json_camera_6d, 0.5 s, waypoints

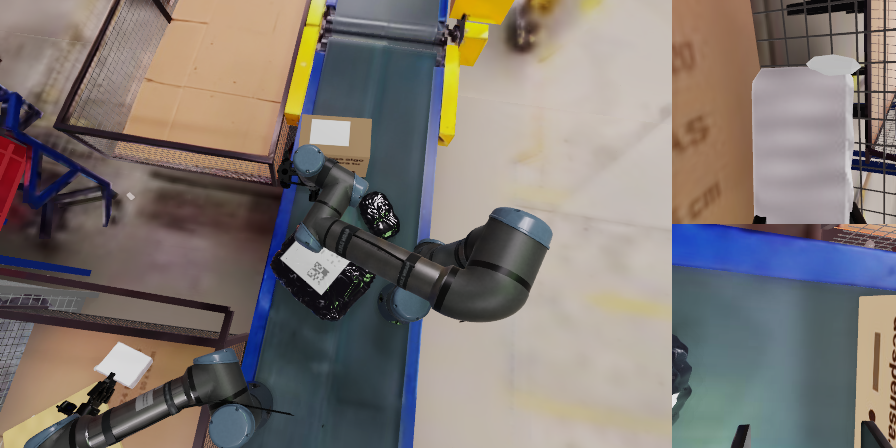R -66 -132 1069, 0 7 100, 5 -100 7, 61. L -921 634 1329, 31 -70 64, 15 -63 -76, 42. Camera 1594, 0 -26 -97
{"right": {"position": [-0.066, -0.132, 1.069], "rotation": [-0.998, -0.054, 0.007, 0.055, -0.996, 0.065], "gripper": 0.061}, "left": {"position": [-0.921, 0.634, 1.329], "rotation": [-0.937, -0.338, 0.087, 0.155, -0.626, -0.764], "gripper": 0.042}}

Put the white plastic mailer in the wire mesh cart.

{"right": {"position": [-0.066, -0.132, 1.069], "rotation": [-0.998, -0.055, 0.008, 0.055, -0.996, 0.065], "gripper": 0.060}, "left": {"position": [-0.927, 0.662, 1.358], "rotation": [-0.943, -0.320, 0.085, 0.146, -0.634, -0.760], "gripper": 0.086}}
